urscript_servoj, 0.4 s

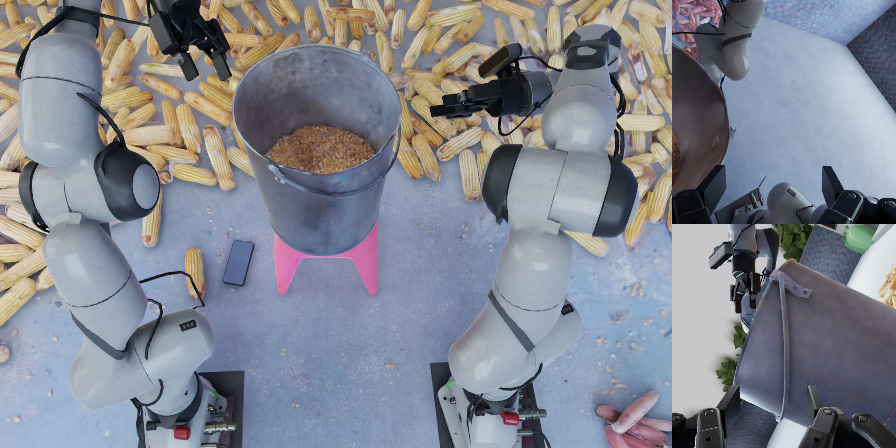R joints 25 11 -52 -118 78 47 -64, 438 -235 601, -24 96 15, 36 23 -90, 60. L joints 25 23 -38 -50 -54 29 50, 342 172 801, -80 -38 -47, -60 47 65, 80. Camera -359 -6 1521, 51 -1 -86, -4 -100 -1
servoj([0.4408, 0.1875, -0.9053, -2.0631, 1.3582, 0.8288, -1.1253]) # right
rq_move(82) # right
servoj([0.4379, 0.4024, -0.6683, -0.8722, -0.9489, 0.5022, 0.8645]) # left
rq_move(24) # left

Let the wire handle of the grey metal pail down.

halt
